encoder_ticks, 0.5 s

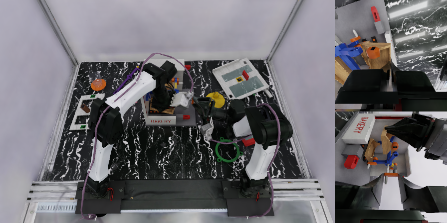R joints 10 108 29 75 -64 -94, 354 -102 144, 28 96 -2, 0 3 100, 40. L joints -38 121 113 -77 16 67, 326 48 134, -8 -27 -96, -97 25 1, 3. Camera -183 11 959, 52 1 -86, 0 -100 -1
2159,3274,2374,2907,1322,981,40,1619,3425,3334,1175,2225,2807,3

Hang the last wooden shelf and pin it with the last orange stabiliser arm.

2159,3274,2374,2907,1322,981,0,1622,3408,3320,1173,2208,2804,0
